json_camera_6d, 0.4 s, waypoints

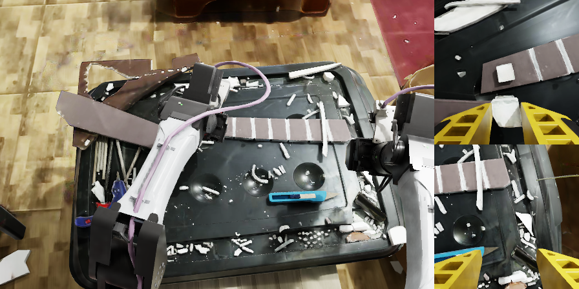R 309 26 781, 6 2 100, 99 9 -6, 51. L -17 -48 887, 14 -1 99, 95 28 -13, 27. Camera 866, -2 -44 -90
{"right": {"position": [0.309, 0.026, 0.781], "rotation": [0.090, -0.996, 0.017, 0.994, 0.089, -0.064], "gripper": 0.051}, "left": {"position": [-0.017, -0.048, 0.887], "rotation": [0.275, -0.960, -0.048, 0.951, 0.279, -0.130], "gripper": 0.027}}

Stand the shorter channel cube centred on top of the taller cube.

{"right": {"position": [0.310, 0.026, 0.782], "rotation": [0.090, -0.996, 0.018, 0.994, 0.089, -0.061], "gripper": 0.052}, "left": {"position": [-0.016, -0.065, 0.892], "rotation": [0.300, -0.951, -0.081, 0.936, 0.310, -0.168], "gripper": 0.022}}
